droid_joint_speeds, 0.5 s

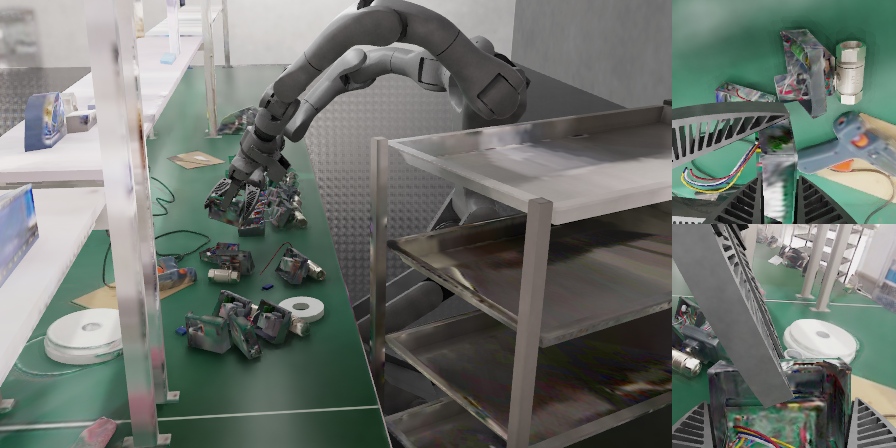R joints 11 -56 -135 -83 71 27 28, 633 -79 180, 40 82 -40, 91 -35 21, 102. L joints -48 2 153 -91 8 -14 -3, 627 -62 209, 42 -37 -83, 37 90 -21, 23. Camera 528 1787 815, -9 -93 -34, -99 10 0

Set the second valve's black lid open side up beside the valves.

[0.31, -0.09, -0.12, -0.19, -0.10, -0.34, 0.05, 0.21, 0.06, 0.12, -0.02, -0.05, -0.04, 0.06, 0.14, 0.84]
